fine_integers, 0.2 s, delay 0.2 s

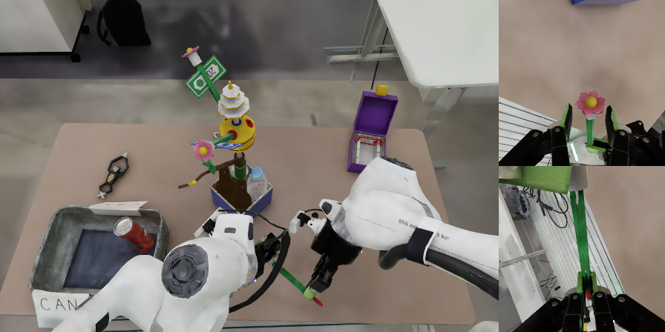R 195 -148 125, -51 42 -75, 68 -33 -65, 10. L 256 -50 166, 30 -37 -88, 55 -69 47, 46. Camera 28 -5 952, 51 -2 -86, -2 -100 0
19545,-14778,12543,-21051,-12367,3136,958,25599,-5022,16638,25157,8863,2257,4555

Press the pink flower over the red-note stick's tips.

19531,-14782,12534,-21047,-12361,3127,43,26065,-5514,15607,25161,8851,2267,491
